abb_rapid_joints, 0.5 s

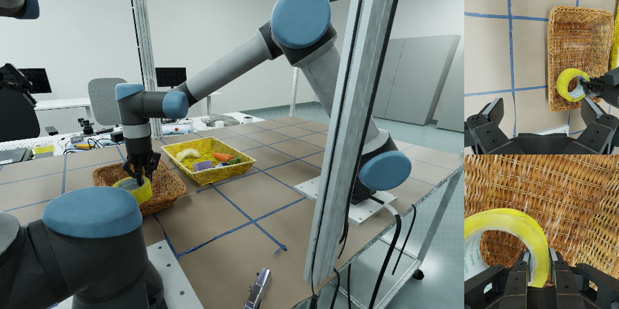R joints -131 -54 84 -121 -90 31, 349 236 86, 0 0 -100, 31 -95 0, 18. L joints -168 -96 103 -93 -111 12, 406 501 327, 0 -36 -93, 1 -93 36, 85. Camera -343 355 440, 77 -52 -38, -56 -83 0
T_ROB_R: MoveAbsJ [-130.9,-54.1,84.5,-120.7,-90.1,31.1], vmax, fine, tool0;
T_ROB_R: g_MoveTo 18.2;
T_ROB_L: MoveAbsJ [-168.3,-96.2,103.3,-92.6,-111.0,11.7], vmax, fine, tool0;
T_ROB_L: g_MoveTo 84.7;

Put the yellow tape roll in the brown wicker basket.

T_ROB_R: MoveAbsJ [-130.9,-52.2,85.7,-123.4,-90.1,31.1], vmax, fine, tool0;
T_ROB_R: g_MoveTo 3.5;
T_ROB_L: g_MoveTo 84.9;
